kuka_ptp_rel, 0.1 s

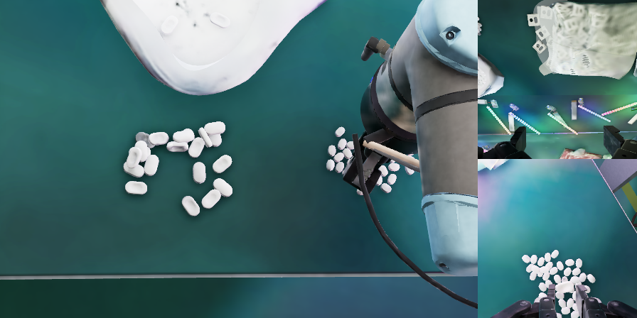R joints 93 -93 144 -141 -90 -56, 320 -157 23, 0 0 -100, -85 52 0, 27. L joints 72 -126 112 -102 -82 -17, 371 362 418, 47 0 -88, -1 100 0, 87. Camera 96 41 790, 27 -8 -96, 0 -100 9

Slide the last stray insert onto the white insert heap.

R: PTP_REL {A1 0.00, A2 0.09, A3 0.02, A4 -0.11, A5 0.00, A6 0.00}
R: GRIP(27.0)
L: GRIP(87.3)
